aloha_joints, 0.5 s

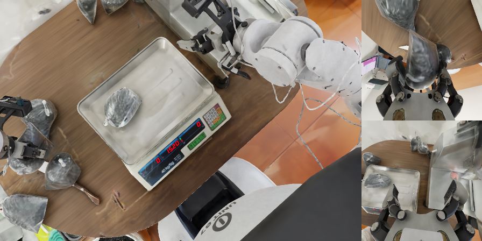R joints -66 -40 80 -136 -50 30 75, 457 -243 297, 82 12 -56, 17 -99 3, 120. L joints -13 -59 27 -60 -8 -25 -68, 529 273 137, 0 0 -100, -77 -64 0, 82. Camera 225 -1 875, 14 -12 -98, -65 -76 0
[-0.225, -1.027, 0.477, -1.044, -0.144, -0.441, -1.183, 0.68, -1.154, -0.700, 1.392, -2.368, -0.873, 0.526, 1.309, 1.00]

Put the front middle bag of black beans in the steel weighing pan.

[-0.304, -1.031, 0.394, -1.229, -0.236, -0.123, -1.299, 0.35, -1.154, -0.700, 1.392, -2.368, -0.873, 0.526, 1.309, 1.00]
